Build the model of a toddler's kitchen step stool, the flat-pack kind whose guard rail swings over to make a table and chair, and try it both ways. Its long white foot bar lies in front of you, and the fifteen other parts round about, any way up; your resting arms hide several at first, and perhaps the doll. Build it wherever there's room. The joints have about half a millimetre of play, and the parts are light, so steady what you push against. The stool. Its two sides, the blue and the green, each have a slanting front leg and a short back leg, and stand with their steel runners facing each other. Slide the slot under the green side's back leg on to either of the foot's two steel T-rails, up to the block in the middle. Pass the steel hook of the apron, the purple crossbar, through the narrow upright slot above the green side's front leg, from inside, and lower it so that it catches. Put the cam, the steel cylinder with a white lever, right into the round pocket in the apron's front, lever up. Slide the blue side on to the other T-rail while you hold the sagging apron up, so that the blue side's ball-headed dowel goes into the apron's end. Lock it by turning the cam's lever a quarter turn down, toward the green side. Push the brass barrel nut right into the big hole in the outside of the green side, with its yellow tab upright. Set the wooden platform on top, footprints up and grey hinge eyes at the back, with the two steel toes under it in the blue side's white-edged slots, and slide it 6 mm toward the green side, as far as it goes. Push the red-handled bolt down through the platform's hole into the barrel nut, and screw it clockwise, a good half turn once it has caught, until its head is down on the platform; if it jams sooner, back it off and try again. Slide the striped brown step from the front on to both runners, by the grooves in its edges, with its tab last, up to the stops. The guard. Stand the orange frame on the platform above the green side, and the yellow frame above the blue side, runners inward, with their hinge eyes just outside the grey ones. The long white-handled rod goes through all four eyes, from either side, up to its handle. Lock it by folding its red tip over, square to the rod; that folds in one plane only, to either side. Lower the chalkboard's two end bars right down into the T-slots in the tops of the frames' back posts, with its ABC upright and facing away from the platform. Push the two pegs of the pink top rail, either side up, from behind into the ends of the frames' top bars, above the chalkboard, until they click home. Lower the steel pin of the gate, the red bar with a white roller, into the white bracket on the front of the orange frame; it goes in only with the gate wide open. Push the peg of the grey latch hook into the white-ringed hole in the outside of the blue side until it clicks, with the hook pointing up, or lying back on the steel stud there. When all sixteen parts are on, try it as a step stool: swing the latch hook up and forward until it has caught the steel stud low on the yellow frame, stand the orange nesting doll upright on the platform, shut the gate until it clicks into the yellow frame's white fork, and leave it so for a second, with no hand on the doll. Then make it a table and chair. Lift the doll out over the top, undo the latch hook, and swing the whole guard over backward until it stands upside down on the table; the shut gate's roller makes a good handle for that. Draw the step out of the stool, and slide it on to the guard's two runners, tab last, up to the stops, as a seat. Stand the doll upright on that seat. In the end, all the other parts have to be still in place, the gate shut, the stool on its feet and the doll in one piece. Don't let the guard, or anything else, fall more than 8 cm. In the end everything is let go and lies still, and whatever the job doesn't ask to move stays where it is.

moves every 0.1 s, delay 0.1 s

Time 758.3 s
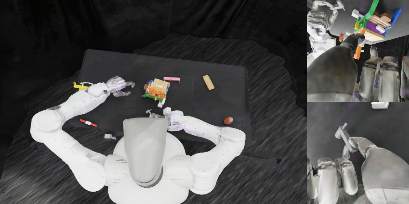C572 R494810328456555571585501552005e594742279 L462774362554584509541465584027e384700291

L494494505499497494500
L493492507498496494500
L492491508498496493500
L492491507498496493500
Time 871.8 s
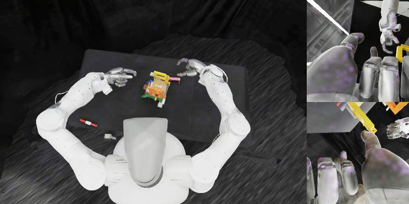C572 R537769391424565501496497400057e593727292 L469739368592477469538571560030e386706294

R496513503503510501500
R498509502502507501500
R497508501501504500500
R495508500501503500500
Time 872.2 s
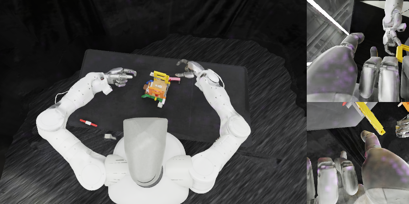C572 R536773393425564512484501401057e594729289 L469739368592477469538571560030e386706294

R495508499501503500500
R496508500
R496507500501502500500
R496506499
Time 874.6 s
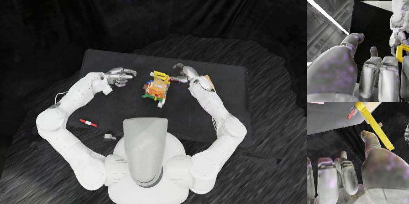C572 R530783392426563522475504403057e591735289 L469739368592477469538571560030e386706294

R499505500
R498509501
R498507501
R498506501
R498507500
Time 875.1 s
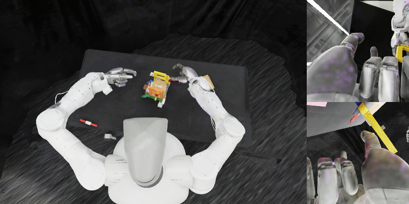C572 R529785392426564522475504403057e590736289 L469739368592477469538571560030e386706294

R498508500
R499507501
R498506500
R498506500
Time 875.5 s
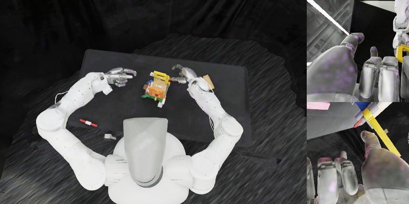C572 R529788393426564522475504403057e589737290 L469739368592477469538571560030e386706294

R499506500
R500505500
R500504500
R499504501
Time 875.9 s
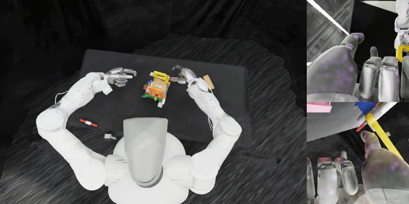C572 R529791393426564522475504403057e587738290 L469739368592477469538571560030e386706294

R499504501
R500503501
R500503501
R500503501
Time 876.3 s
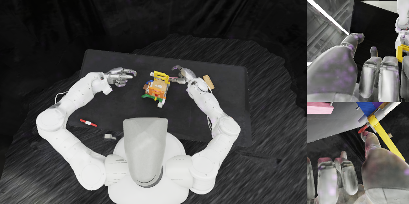C572 R529792393426564522475504403057e586739291 L469739368592477469538571560030e386706294

R500504500
R500504500
R500504501
R500503501
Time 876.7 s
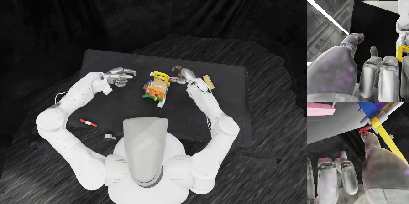C572 R529794394426564522475504403057e585740291 L469739368592477469538571560030e386706294

R500503500
R500503500
hold
hold
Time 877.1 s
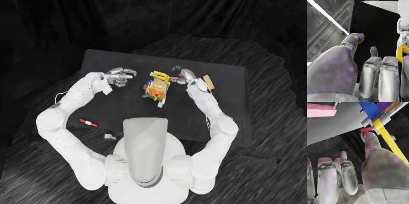C572 R529795394426564522475504403057e585740291 L469739368592477469538571560030e386706294

hold
hold
R500498501
R501496502
R502491503
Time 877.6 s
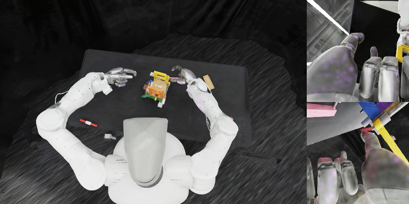C572 R529794394426564522475504403057e585740291 L469739368592477469538571560030e386706294

R503487505
R503487505
R502487503
R501486502
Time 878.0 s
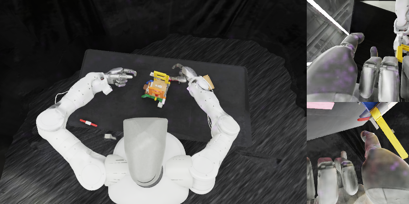C572 R529790395426564522475504403057e586738292 L469739368592477469538571560030e386706294

R501486501
R501486501499500500500
R502485502
R501490501
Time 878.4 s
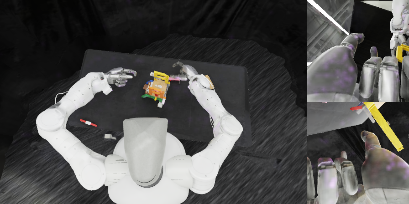C572 R530784396426564521475504403057e588736291 L469739368592477469538571560030e386706294

R500491500
R500488499499500501500
R501485499
R501485498
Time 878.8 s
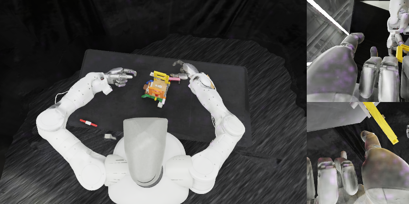C572 R530779395426563521476503403057e590734291 L469739368592477469538571560030e386706294

R500485498500499500500
R500486499
R500486499499500501500
R501490499
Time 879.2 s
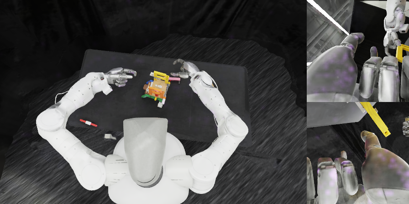C572 R530774394425563520477502403057e592731290 L469739368592477469538571560030e386706294

R501490498
R500487497499499500500
R500485497
R500485497499499501500
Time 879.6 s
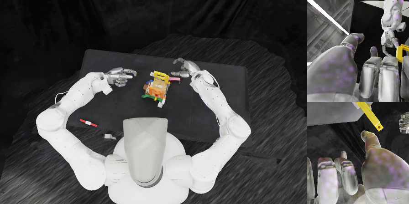C572 R529769393425563518477501403057e594729289 L469739368592477469538571560030e386706294

R500486497
R499486497
R499486497499499500500
R500488498
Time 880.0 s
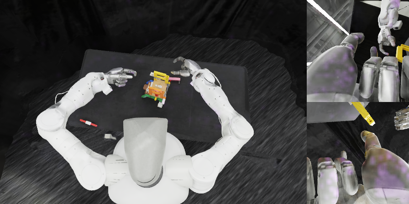C572 R529763392424563517479500402057e596727288 L469739368592477469538571560030e386706294

R500489495499499501500
R499490491498498501500
R499490490498497501500
R499490491498497501500
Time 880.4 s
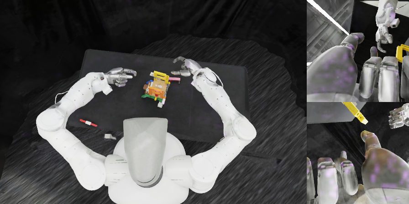C572 R528759389423562513481498402057e598725287 L469739368592477469538571560030e386706294

R499489491498498501500
R500492493
R500501494498498501500
R500508492498498501500e502497499
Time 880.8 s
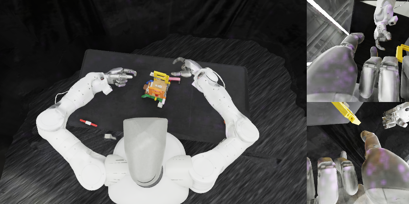C572 R528756385422562509484495401057e600724285 L469739368592477469538571560030e386706294

R499511491498498501500e503497498
R499510492499498500500
R499510491498498500500
R500509492498498501500
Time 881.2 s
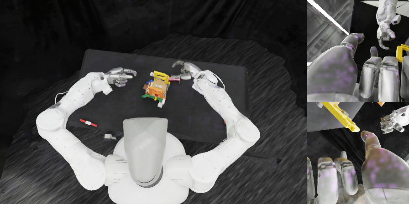C572 R527760382421561505488492401057e600723284 L469739368592477469538571560030e386706294

R500510495
R500512496499499500500
R500513496
R500514497500499500500
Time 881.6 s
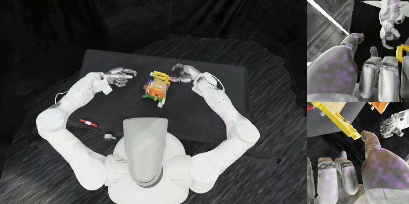C572 R527765379421561502490490401057e600725284 L469739368592477469538571560030e386706294

R499514497
R499513496499499501500
R500513496
R500511497
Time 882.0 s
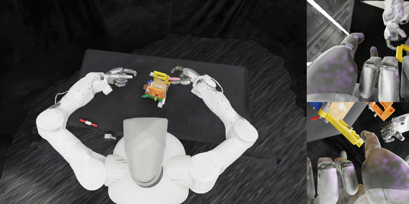C572 R527771378420560501491490401057e600726284 L469739368592477469538571560030e386706294

R499511498500499500500
R500511499
R500510499
R500509499
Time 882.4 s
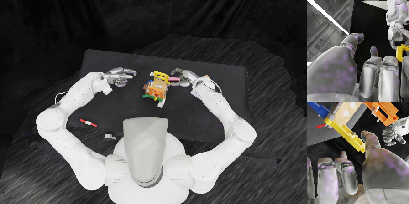C572 R527775377420560500492490401057e599728284 L469739368592477469538571560030e386706294

R499508498499499500500
R500507498
R500507499
R500506500
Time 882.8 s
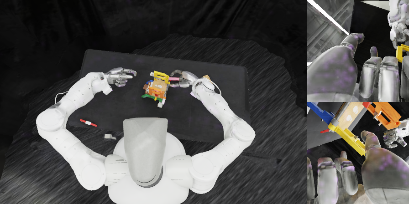C572 R527779376420560499493489401057e598729284 L469739368592477469538571560030e386706294

R499505499
R500505499
R500505499
R500504500
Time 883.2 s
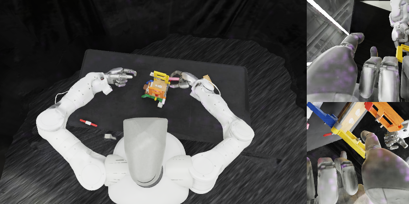C572 R527781376420560499493489401057e598730284 L469739368592477469538571560030e386706294

R500503500
R500502500
R500502500
R500503499
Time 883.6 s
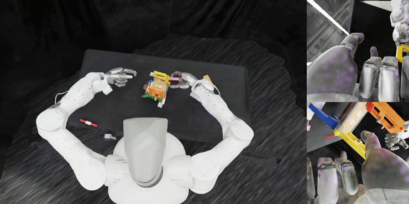C572 R527782376420560499493489401057e597731284 L469739368592477469538571560030e386706294

R500504499
R500504500
R500503500
R499503500
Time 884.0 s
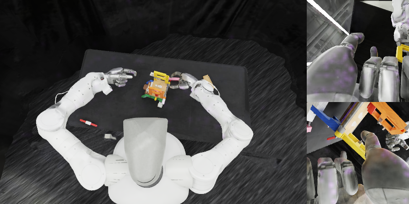C572 R527784376420560499493489401057e597731284 L469739368592477469538571560030e386706294

R500503500
R500503499
R500503500
hold
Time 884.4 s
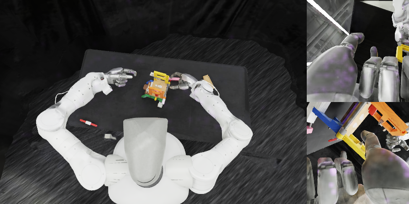C572 R527785376420560499493489401057e597732284 L469739368592477469538571560030e386706294

hold
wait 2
R500505500
R499510501
R499508500
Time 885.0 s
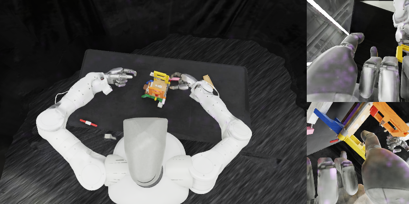C572 R527787376420560499493489401057e596732285 L469739368592477469538571560030e386706294

R499507500
R499509501
R499509501
R499508501
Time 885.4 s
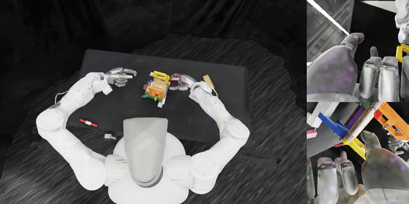C572 R527790376420560499493489401058e595734286 L469739368592477469538571560030e386706294

R500506500
R500505499
R500506498
R500506498
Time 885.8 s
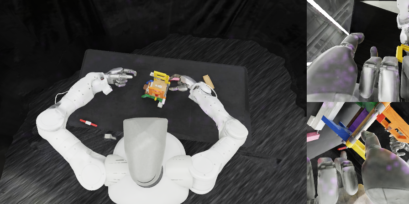C572 R526793376420560499493489401058e594735286 L469739368592477469538571560030e386706294

R500504499
R501503499
R501504499
R501504499
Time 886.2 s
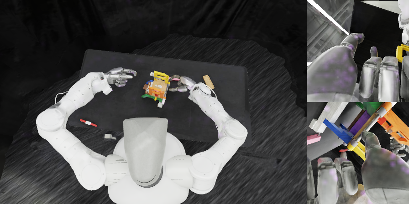C572 R527795375420560499493489401058e593736286 L469739368592477469538571560031e386706294

R500503499
R500503498
R500503498
R501503498
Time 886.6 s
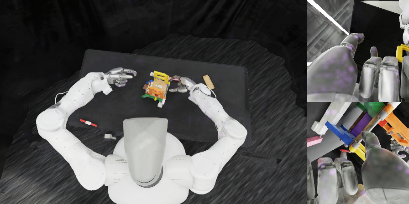C572 R527796375420560499493489401058e593736286 L469739368592477469538571560031e386706294

R501503498
R501503498
R500503498
R500502497
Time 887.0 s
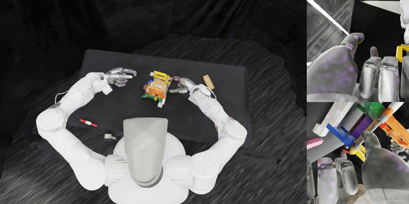C572 R527797374420560499493489401058e593737285 L469739368592477469538571560031e386706294

R500502497
R501502498
R500502497
R500502498
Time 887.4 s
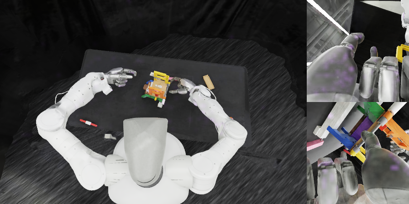C572 R527798373420560499493489401058e593737285 L469739368592477469538571560031e386706294

hold
hold
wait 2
R501499502
R501499505
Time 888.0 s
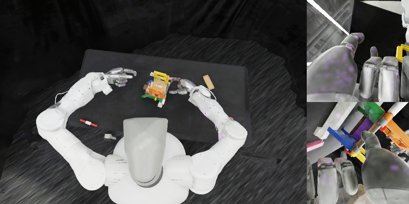C572 R527798373420560499493489401058e593737285 L469739368592477469538571560031e386706294

R503496509
R504494511
R505494512
R507496510499501499500
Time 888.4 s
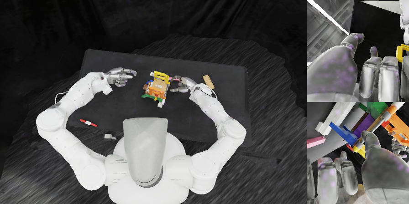C572 R529797376420560499493489401058e592737286 L469739368592477469538571560031e386706294

R510497509499503498500
R512498509499504497500
R511498507499503497500
R511500505499504497500
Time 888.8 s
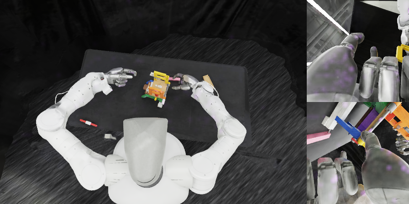C572 R533796379422563501489487401058e592736287 L469739368592477469538571560031e386706294

R513502504498505496500
R514502503498505496500
R514502503499505496500
R515502503499506496500
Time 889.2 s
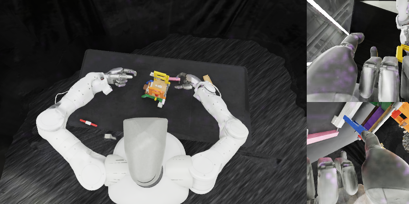C572 R538797381426567504482486403058e594734286 L469739368592477469538571560031e386706294

R510501502499504497500
R509501502499504498500
R512502502498505497500
R515503502498505496500
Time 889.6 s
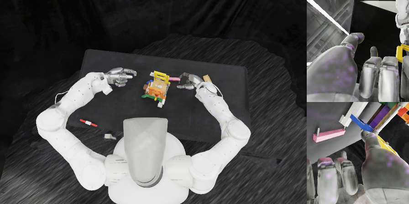C572 R543798381429570507475485404058e596733285 L469739368592477469538571560031e386706294

R514502503498505496500
R514502503498505495500
R510501502499504497500
R510501502499504497500
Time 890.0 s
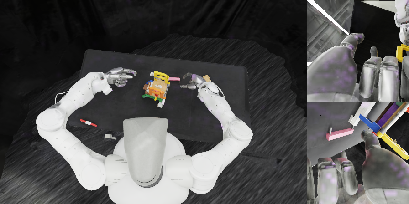C572 R548799382434575510467484407058e597732284 L469739368592477469538571560031e386706294

R513503502499505496500
R515502503499506496500
R514502503498506496500
R514502503498505496500
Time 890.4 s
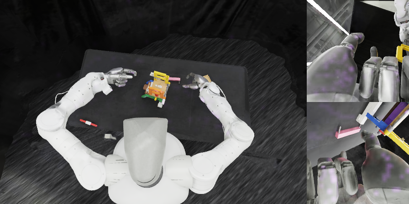C572 R553800383439579513460484410058e598731283 L469739368592477469538571560031e386706294

R510502502499504497500
R511502502499504496505
R513502502499505496505
R514502503498505496500
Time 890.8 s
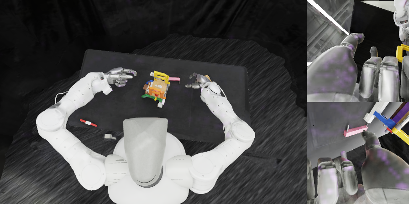C572 R558801383445582515453484413060e599730283 L469739368592477469538571560031e386706294

R514503502498505496500
R514502502499506496500
R510501502499504497500
R510502502499504497500
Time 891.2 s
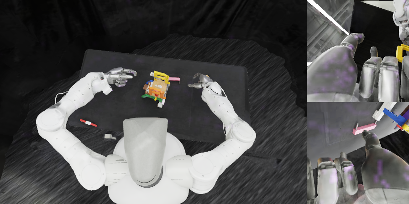C572 R564802384450585517446485417061e599729282 L469739368592477469538571560031e386706294

R513503503498505496500
R514502503498505495500
R513502502498505496500
R514502502499506496500
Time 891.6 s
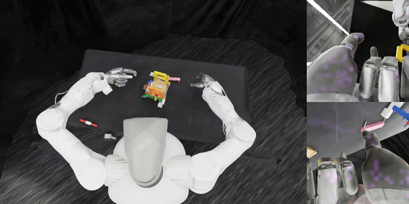C572 R569803385457589517440486422061e599729283 L469739368592477469538571560031e386706294

R511502502499504497500
R510502502499504497500e499494505
R512502502498505496500e499493505
R514501503498505496500
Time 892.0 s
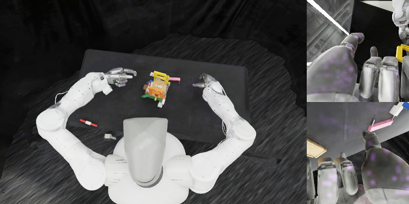C572 R574805385463591518433488427061e599728284 L469739368592477469538571560031e386706294

R514502503498505496500
R514503503499505495500
R509502502499504497500
R510501502499504497500
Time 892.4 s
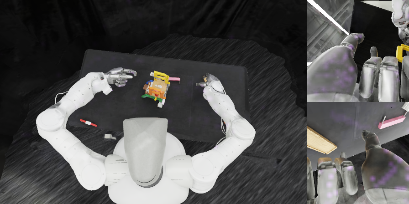C572 R579806386469593518428490431061e598727285 L469739368592477469538571560031e386706294

R513502502498505496500
R513503502498506496500
R512502502499505496500
R512501503499504496500e497494506
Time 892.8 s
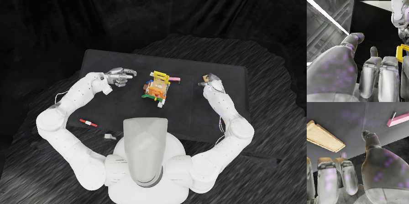C572 R584807386476595517423492437061e597727286 L469739368592477469538571560031e386706294

R511501502499504497500e496493507
R509501502499504497500
R509502502499504497500
R508501502499503498500
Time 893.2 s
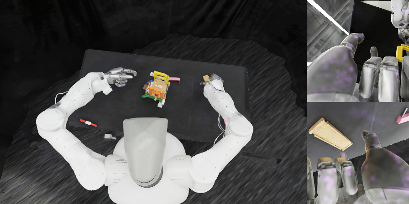C572 R589808387481597517419495442061e596726288 L469739368592477469538571560031e386706294

R507501502499503498500
R506501501499503498500
R505501501
R506500501500502498500e497494505
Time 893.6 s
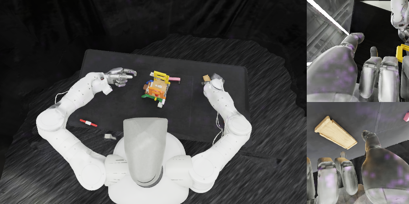C572 R591808387485597516417496445061e595726290 L469739368592477469538571560031e386706294

R505500501e497493506
R504499502500502499500
R503500501499502499500
R503500501
